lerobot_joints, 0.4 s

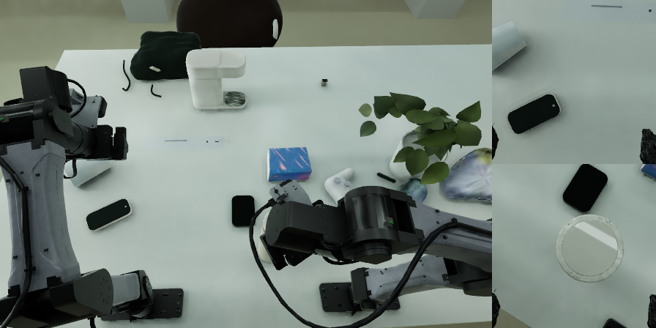R joints 84 71 88 -88 21 49, 85 -63 271, 39 26 -88, 51 -86 -2, 94. L joints 12 76 99 -84 5 9, 273 327 307, 48 1 -88, 2 -100 0, 94. Camera -118 35 826, 55 -3 -83, -4 -100 2
{"right_j1.pos": 83.5, "right_j2.pos": 70.8, "right_j3.pos": 87.8, "right_j4.pos": -87.8, "right_j5.pos": 21.5, "right_j6.pos": 49.3, "right_grip.pos": 100, "left_j1.pos": 12.4, "left_j2.pos": 76.3, "left_j3.pos": 99.4, "left_j4.pos": -84.3, "left_j5.pos": 5.5, "left_j6.pos": 9.4, "left_grip.pos": 100}

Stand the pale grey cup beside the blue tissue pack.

{"right_j1.pos": 86.2, "right_j2.pos": 61.9, "right_j3.pos": 77.7, "right_j4.pos": -82.3, "right_j5.pos": 26.1, "right_j6.pos": 46.9, "right_grip.pos": 100, "left_j1.pos": 12.4, "left_j2.pos": 76.3, "left_j3.pos": 99.4, "left_j4.pos": -84.3, "left_j5.pos": 5.5, "left_j6.pos": 9.4, "left_grip.pos": 100}
